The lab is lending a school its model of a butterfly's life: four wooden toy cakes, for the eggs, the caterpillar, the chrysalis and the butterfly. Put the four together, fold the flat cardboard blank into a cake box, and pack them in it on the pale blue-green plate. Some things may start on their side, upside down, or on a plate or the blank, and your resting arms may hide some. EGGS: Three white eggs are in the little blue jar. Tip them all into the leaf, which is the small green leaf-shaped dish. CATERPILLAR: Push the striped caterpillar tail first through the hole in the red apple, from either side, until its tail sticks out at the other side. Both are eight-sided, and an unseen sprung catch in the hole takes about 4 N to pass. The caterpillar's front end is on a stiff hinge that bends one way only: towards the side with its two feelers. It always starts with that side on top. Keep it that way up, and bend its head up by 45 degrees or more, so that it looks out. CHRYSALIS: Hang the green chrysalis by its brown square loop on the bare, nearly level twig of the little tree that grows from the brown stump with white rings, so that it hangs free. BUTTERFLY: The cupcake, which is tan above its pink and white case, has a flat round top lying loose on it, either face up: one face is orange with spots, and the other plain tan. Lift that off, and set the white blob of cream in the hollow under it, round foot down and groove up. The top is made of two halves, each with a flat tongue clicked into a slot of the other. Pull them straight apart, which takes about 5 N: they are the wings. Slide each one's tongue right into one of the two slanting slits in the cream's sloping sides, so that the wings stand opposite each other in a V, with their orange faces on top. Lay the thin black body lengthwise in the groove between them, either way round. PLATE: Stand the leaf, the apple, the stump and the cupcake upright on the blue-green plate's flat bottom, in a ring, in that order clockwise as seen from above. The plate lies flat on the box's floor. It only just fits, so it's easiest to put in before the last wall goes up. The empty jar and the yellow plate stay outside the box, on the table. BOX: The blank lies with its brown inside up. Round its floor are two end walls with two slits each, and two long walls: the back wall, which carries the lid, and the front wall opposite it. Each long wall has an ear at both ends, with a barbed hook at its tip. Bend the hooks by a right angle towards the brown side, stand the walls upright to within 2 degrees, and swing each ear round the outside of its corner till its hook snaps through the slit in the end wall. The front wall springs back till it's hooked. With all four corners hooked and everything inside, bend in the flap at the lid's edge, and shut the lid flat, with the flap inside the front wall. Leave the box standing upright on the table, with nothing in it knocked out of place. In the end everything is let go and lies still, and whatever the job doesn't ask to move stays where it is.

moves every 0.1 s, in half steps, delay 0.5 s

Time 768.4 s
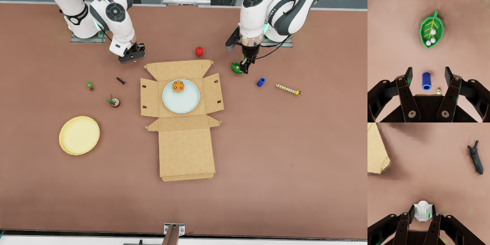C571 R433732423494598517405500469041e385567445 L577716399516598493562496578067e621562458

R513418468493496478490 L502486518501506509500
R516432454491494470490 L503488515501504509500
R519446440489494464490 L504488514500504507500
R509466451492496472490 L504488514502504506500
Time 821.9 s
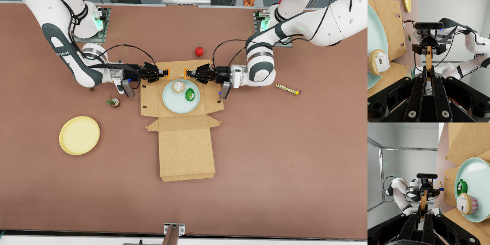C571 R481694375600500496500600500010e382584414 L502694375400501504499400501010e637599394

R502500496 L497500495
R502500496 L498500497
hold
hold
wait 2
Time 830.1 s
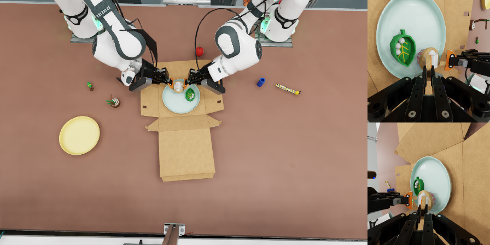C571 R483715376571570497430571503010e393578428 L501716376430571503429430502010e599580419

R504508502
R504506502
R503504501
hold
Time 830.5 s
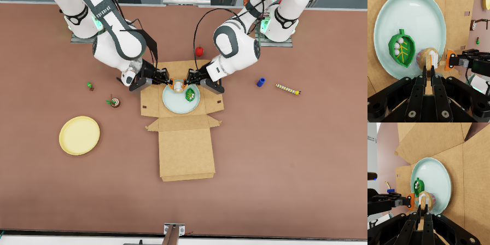C571 R484715376571571497430571503010e394578428 L500716376430571502429430502010e598580419

hold
hold
hold
hold
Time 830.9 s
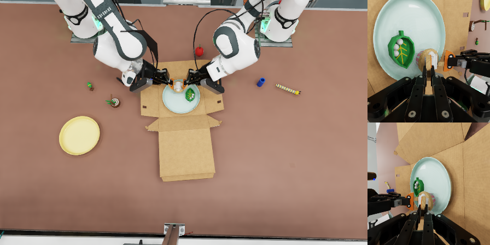C571 R484716376571571497429571503010e394578428 L500716375429571501429429503010e598581419

hold
hold
hold
hold
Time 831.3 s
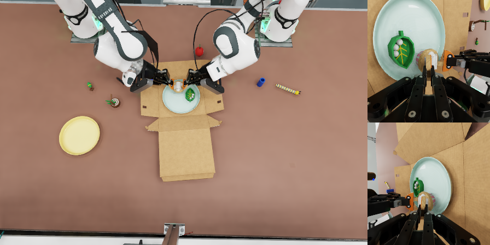C571 R484716376570571497429571503010e394579427 L500716375429571501429429503010e598581419

hold
L497502502
L494506502500504500490
L494506502
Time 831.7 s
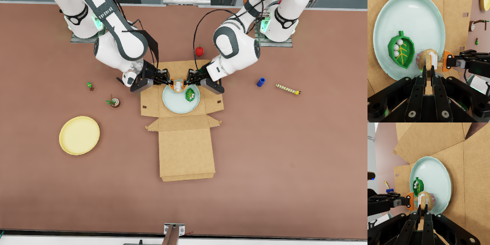C571 R484716376570571498429570503010e394579427 L500717375429571501429429503010e598581419

L494506502
L496506500
L498504501
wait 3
R501502502500502500490
R503504501
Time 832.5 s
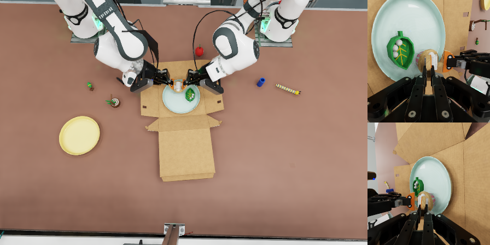C571 R484716376570571498429570503010e394579427 L499717375429571501429429503010e598581418

R506506501500504500490
R508508502
R508506502
R507506500
R506506498499506498490
R505506497499506498490
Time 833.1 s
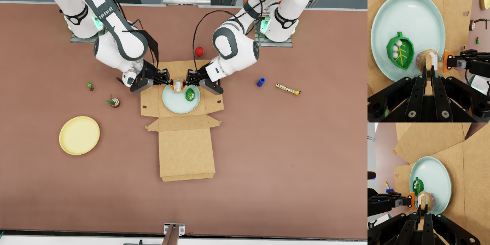C571 R484717376570571498429570503010e394579427 L499717375430571501429430505010e597581418

R506506498
R506506498
R505506497
R504506495
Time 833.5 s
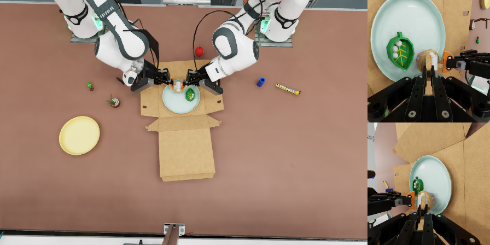C571 R484717376570572497428570504010e395579428 L499717375430571502429430505010e597581418

R501504494
R501502497
hold
hold
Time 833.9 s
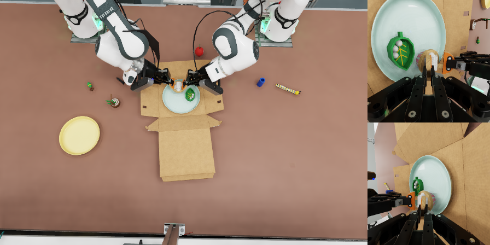C571 R485717377570571496429570505010e395579428 L499718375430571502429430505010e597581418

hold
hold
R502500499 L497502499
R504504500 L493504500500502500490
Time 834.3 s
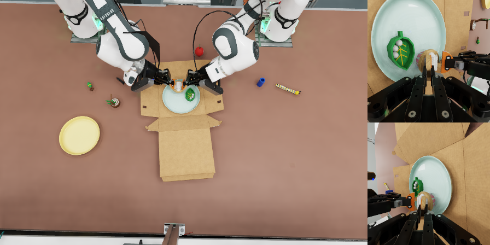C571 R485718376570571496429570504010e395579427 L499718375430571502429430504010e597582418

R507506500500502500490 L491508501
R510510501 L488510500500504500490
R513510501 L487512499
R513512501500502500490 L486514497
R514510500 L489512498
R513510501500504500490 L491508497
R510508501 L493506497
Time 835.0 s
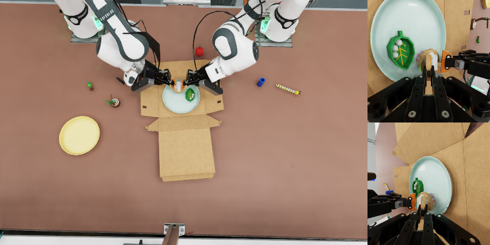C571 R486718376570571495429570505010e396580427 L499718376430571503429430505010e597582417

R507506500 L494506499
R506504501 L496506500
R506504501 L496506500
R506504501 L496506500
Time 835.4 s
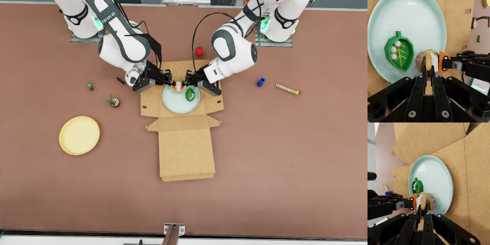C571 R487719376570571494429571506010e397581426 L498719376429571504429429505010e597583416

R506504501 L496506500
R506504501 L496506500
R504504500 L497506502
R504504500 L497506502
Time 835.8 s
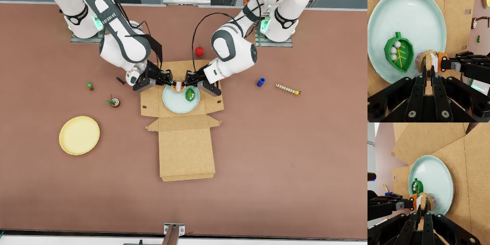C571 R487719376570571493429570506010e397581426 L498719375429571503429429505010e597583416

R504504500 L497506502
R504504500 L497506502
R504504500 L497506502
R504504500 L497506502
R504504500 L497506502
R504504500 L497506502
R504504500 L497506502
R504504500 L497506502
R504504500 L497506502
R504504500502498499514 L497506502500502500514
R504504500502498499511 L497506502500502500511
R506504501502498499511 L497506502500502500511
R503504501 L497504499
R498506504 L501498494
R495504503 L502498496
R495504503 L502498496
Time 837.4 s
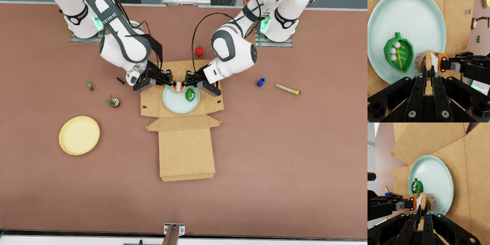C571 R488719376570571493429571506020e397581426 L497720376430571504429429505020e596583416

R495504503 L502498496
R495504503 L502498496
R495504503 L502498496
R495504503 L502498496
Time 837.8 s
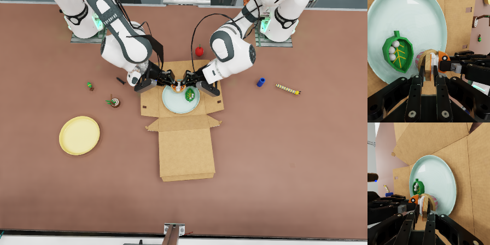C571 R489719375570571493430571506021e398581426 L497720376430571504429429506021e596584416

R493504504
R493504504
R493504504
R480490506 L514482500
R467476507 L529470500
R446458509500500504500 L549454499
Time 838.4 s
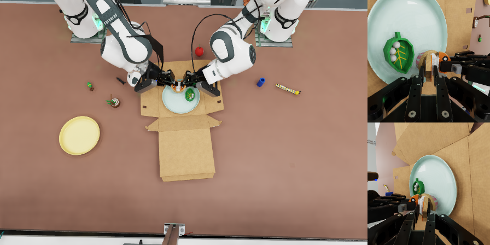C571 R489719375571571494430571505021e397581425 L497720375430571504429430506021e596584415

R429442512497498507500 L569440503503498501500
R415428516493494512500 L592440510511494498500
R412418518488488515500 L611446517517490496500
R416414521485486517500 L614454522518488495500
R420420520483486518505 L615466524520486494506
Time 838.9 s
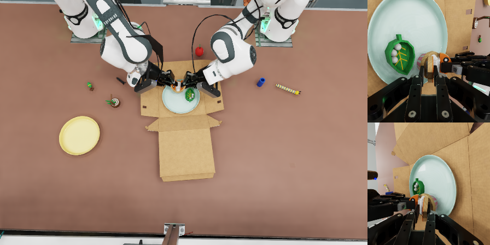C571 R487720375570571495429570505021e396580426 L498720374430571504429430507021e597583416

R423430521481484519505 L615474524522484493506
R425438520482484521505 L615478524525484494506
R440450515486488516500 L589480524518486495500
R441454512486488516500 L591480523518486495500
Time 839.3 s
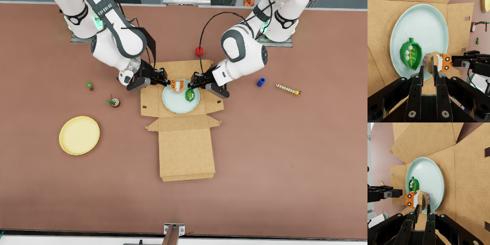C571 R476714377564577498423564497021e391575432 L511714371430571505428430500021e603578420

R438458511485486517500 L592480522520484494500
R431460511484484520500 L602480522525484494500
R444460510487488513500 L584478520518486495500
R444460510487488513505 L588476519518486495506
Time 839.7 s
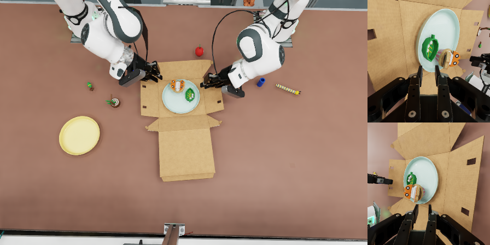C571 R468710379557582499419557487026e387570438 L524714371432573507427433489027e608574424

R441462512485484514505 L591476520518484495506
R435464513486482519505 L599478522522482493505
R447464510489486512500 L582476521518484495500
R445464511489486512500 L585476521518484495500
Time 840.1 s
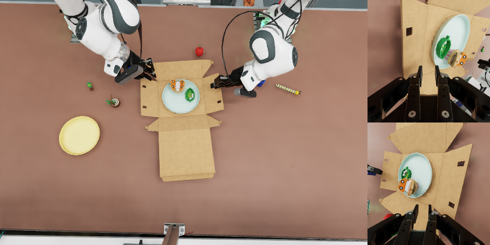C571 R461709380549587501416548476026e384568443 L536715370433574509426436478027e612572426

R444464512490484514500 L587476520518484495500
R437466512489482516500 L597476521522482493500
R448464512490486511500 L578476521516484495500
R448466512490486511500 L580476520517484494505
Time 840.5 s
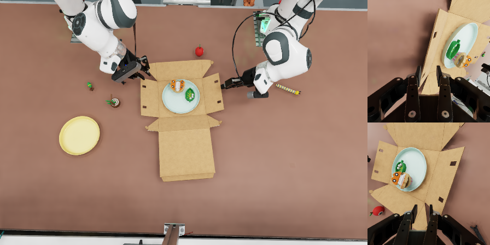C571 R454709382541591501415539465031e382566446 L548715370435575511426441468032e615570428

R444470512490484514500 L582476521517482494505
R437474512489480516500 L592476522522482493505
R449472509490486511500 L575476521517484496500
R447476510491486513505 L577476520517484496500
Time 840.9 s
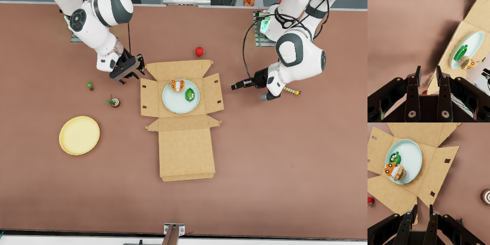C571 R446709383532595502416530454031e380565449 L562715369437576513427447457032e619569429

R444480510490482514505 L580478520518482495500
R438484511489480516505 L588478519522480493500
R449482509491486513500 L571478518516484495500
R448486507491486513500 L572476516516484495505
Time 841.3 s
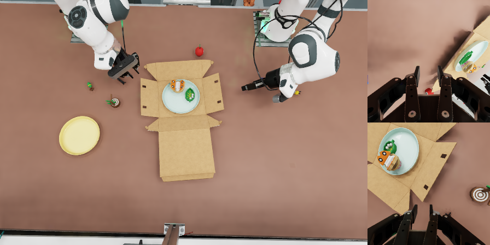C571 R439710385524597503420521445031e378564451 L574715369438577515429453448037e622568430

R445490507493482514500 L574478515517482494505
R439496508492480517500 L584478513520480494505
R451492505491486513500 L565478508517484496500
R456496505493486512500 L567478504517482496500
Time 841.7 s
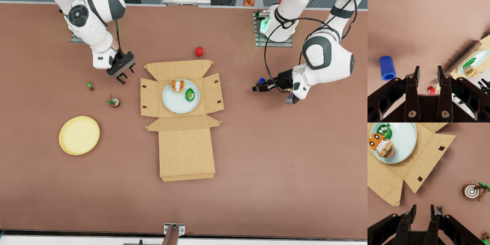C571 R433712386516599503424514437036e377564452 L585715369439578517431460440037e625568430

R457500504493486512500 L570484502517482494500
R454504503491484513500 L579488501519480493500
R465502501494488509500 L562488503517484496500
R479496497493494504500 L565494501517484496500
